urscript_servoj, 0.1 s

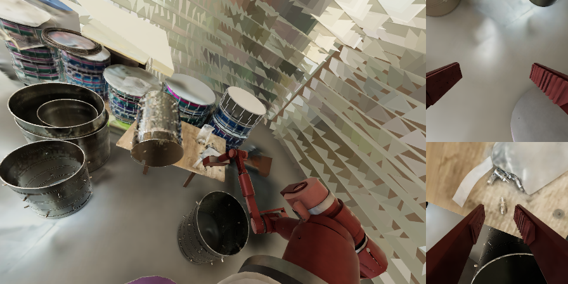R joints 129 -59 -63 -77 26 77 -4, 516 -711 62, 29 -14 -95, -44 -90 0, 40. L joints 74 91 -77 -83 9 46 -16, 375 380 -107, 35 -3 -94, -1 -100 3, 92. Base. Head -48 55. Camera 280 -36 854, 32 -70 -63, -61 -67 43
servoj([2.2578, -1.0276, -1.0982, -1.3371, 0.4591, 1.3447, -0.0673]) # right
rq_move(145) # right
servoj([1.2867, 1.5804, -1.3506, -1.4543, 0.1608, 0.7949, -0.2805]) # left
rq_move(0) # left
set_base([0.000, 0.000, 0.0000])
set_head([-0.8363, 0.9589])

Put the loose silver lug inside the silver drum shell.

servoj([2.2689, -1.0239, -1.1025, -1.3155, 0.4591, 1.3452, -0.0805]) # right
rq_move(142) # right
set_head([-0.8339, 0.9590])
